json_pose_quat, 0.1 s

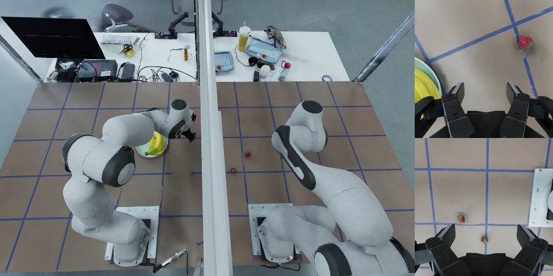R 329 -372 321, -1 -1 -100, -100 -1 1, 85. L 483 106 142, 1 -1 -100, -37 -93 0, 60. Camera -101 12 1244, 47 -3 -88, -2 -100 2
{"right": {"position": [0.329, -0.372, 0.321], "rotation": [0.008, 0.712, -0.702, -0.003], "gripper": 0.085}, "left": {"position": [0.483, 0.106, 0.142], "rotation": [0.002, 0.982, -0.189, 0.007], "gripper": 0.060}}

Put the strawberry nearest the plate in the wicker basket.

{"left": {"position": [0.509, 0.024, 0.098], "rotation": [0.002, 0.987, -0.163, -0.001]}}
